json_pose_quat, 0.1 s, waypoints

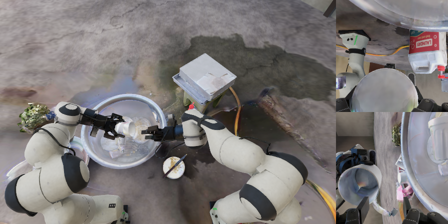R 362 119 335, 10 96 -26, -6 -25 -97, 54. L 384 219 356, -19 -91 -37, 98 -17 -7, 77. Camera -110 9 1282, 55 -2 -84, -4 -100 0
{"right": {"position": [0.362, 0.119, 0.335], "rotation": [0.610, -0.791, 0.053, -0.020], "gripper": 0.054}, "left": {"position": [0.384, 0.219, 0.356], "rotation": [0.337, 0.620, 0.548, -0.449], "gripper": 0.077}}

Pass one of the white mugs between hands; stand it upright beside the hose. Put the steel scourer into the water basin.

{"right": {"position": [0.364, 0.141, 0.345], "rotation": [0.622, -0.781, 0.045, -0.038]}, "left": {"position": [0.371, 0.197, 0.364], "rotation": [0.336, 0.610, 0.564, -0.444], "gripper": 0.037}}
